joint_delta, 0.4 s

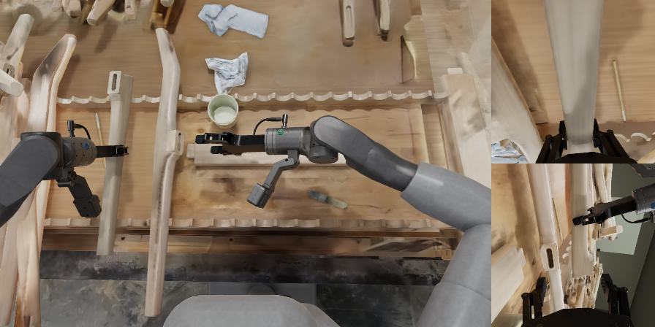R joints 74 37 -88 -96 -20 -26 7, 408 120 134, 6 96 -27, -2 27 96, 71. L joints 19 106 -19 -114 28 -49 -51, 407 350 94, 34 -2 -94, -2 100 -3, 30. Camera 164 -5 824, 28 6 -96, 2 -100 -5

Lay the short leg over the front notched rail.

R500500500500500500500501 L499504494501496503503470
